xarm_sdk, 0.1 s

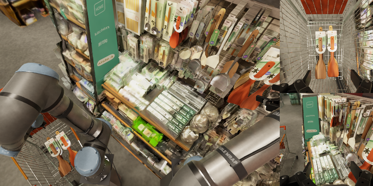R 219 -415 1416, 69 49 -53, 57 -82 -1, 88. L 189 687 869, 2 2 -100, 72 -69 0, 87. Camera -125 8 1884, 55 3 -84, 7 -100 1
right.set_servo_cartesian([219.5, -414.8, 1416.1, -179.3, -57.9, 34.3])
right.set_gripper_position(850)
left.set_servo_cartesian([188.9, 686.6, 868.9, -180.0, -1.4, 46.3])
left.set_gripper_position(845)

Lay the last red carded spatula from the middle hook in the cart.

finish()
